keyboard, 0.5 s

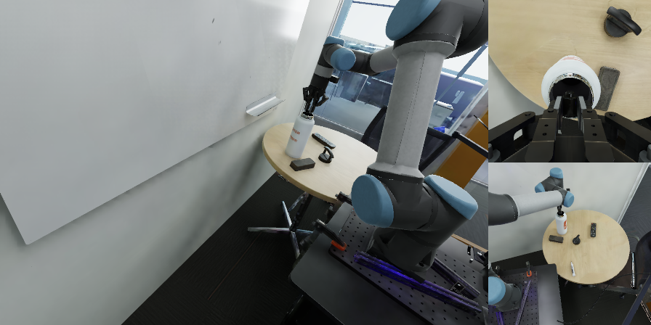R 389 365 1075, 0 100 0, 67 0 -74, 16. Camera 625, 12 56 82, 98 -20 0

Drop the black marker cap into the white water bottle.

> s1 x16
